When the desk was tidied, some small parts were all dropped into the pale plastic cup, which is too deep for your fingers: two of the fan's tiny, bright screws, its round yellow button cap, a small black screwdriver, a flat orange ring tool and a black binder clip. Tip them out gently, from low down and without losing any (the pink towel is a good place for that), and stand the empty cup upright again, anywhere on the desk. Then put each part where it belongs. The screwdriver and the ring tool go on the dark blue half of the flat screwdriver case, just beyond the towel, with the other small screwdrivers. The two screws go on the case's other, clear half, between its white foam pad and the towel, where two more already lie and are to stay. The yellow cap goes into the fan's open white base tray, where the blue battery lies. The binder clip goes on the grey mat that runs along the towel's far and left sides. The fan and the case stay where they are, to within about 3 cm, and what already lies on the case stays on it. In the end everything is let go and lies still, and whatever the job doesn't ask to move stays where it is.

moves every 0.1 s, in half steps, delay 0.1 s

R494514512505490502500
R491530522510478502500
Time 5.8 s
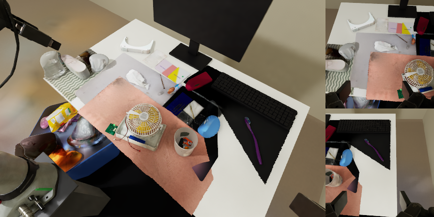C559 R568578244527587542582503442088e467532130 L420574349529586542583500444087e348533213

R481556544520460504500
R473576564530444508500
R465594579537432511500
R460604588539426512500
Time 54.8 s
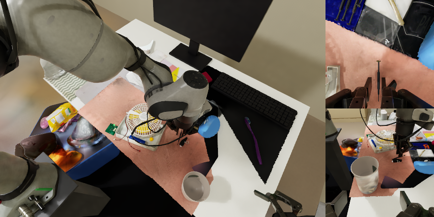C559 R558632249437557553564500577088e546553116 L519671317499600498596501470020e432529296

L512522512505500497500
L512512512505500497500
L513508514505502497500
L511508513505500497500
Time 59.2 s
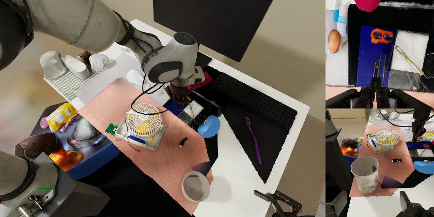C559 R558632249437557553564500577088e546553116 L517664355502600499580497440004e428532308

L504544549503516505495
L501552526503510507495
L500550513503508507495
L498544514505506506495
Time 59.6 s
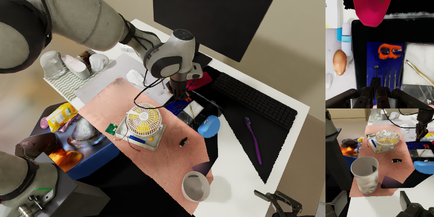C559 R558632249437557553564500577088e546553116 L518669362502600497576496435004e429538313

L501528515507504505495
L502516517509504505495
L502506517509504505495
L500504518509504505495
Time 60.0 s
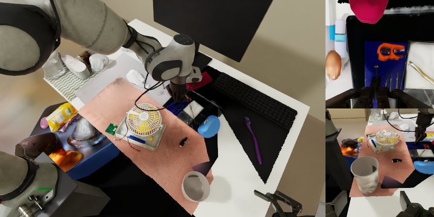C559 R558632249437557553564500577088e546553116 L518673362502600496575496434004e430541315

L499504516509504505514
L498506514509504505510
L497506512506502504510
L500506509
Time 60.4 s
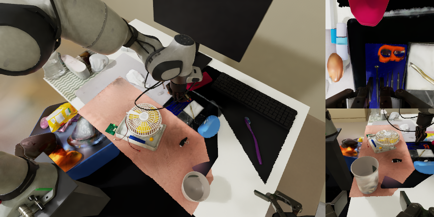C559 R558632249437557553564500577088e546553116 L518673363501600497574497433014e430541315

L499504507
L497504504
L496504502
L497504499
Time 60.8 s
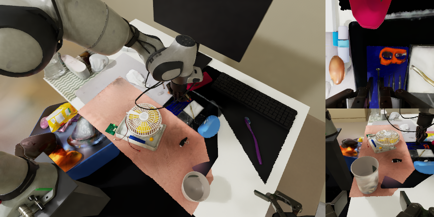C559 R558632249437557553564500577088e546553116 L518673364500600499574499433014e431542314

L497504499
L497504499
L497504499
L497504499
L497504499
L497504499
L497504499
L497480499
L497458499
L499446476500498500500
L502434453500496500500
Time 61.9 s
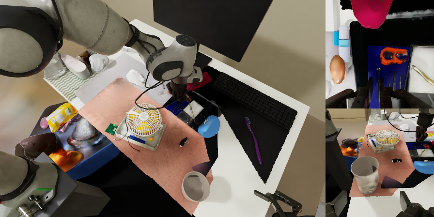C559 R558632249437557553564500577088e546553116 L518673364500600499574500433014e431541314

L505436404500494500506
L502442361500492500506
L498452330500490500510
L494458317499488498505
